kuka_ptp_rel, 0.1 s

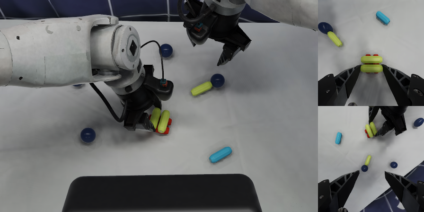R joints 5 -66 -21 -64 13 -12 71, 517 -104 144, -2 8 -100, 65 76 5, 64. L joints 4 -65 29 -80 -41 21 -42, 410 14 36, -8 -33 -94, -97 25 0, 51. Camera -1 4 867, 47 0 -88, 1 -100 1

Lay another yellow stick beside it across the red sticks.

R: GRIP(64.5)
L: PTP_REL {A1 -0.03, A2 0.02, A3 -0.03, A4 -0.05, A5 -0.03, A6 0.07, A7 0.03}
L: GRIP(64.5)
